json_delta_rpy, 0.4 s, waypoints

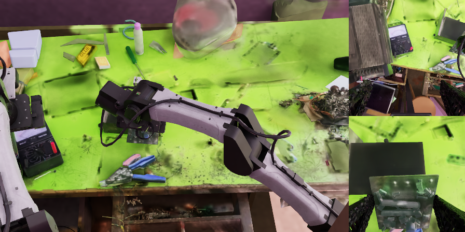R 410 75 95, 57 -15 -81, -31 -95 -4, 82. L 279 356 314, 47 -1 -88, 1 -100 2, 94. Camera -331 129 1040, 61 -11 -78, -18 -98 0

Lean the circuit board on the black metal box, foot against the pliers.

{"right": {"position": {"x": -0.3, "y": 5.6, "z": -10.7}, "rotation": {"roll": -1.5, "pitch": -1.5, "yaw": -0.8}, "grip": 0.76}, "left": {"position": {"x": -0.1, "y": 0.0, "z": 0.0}}}
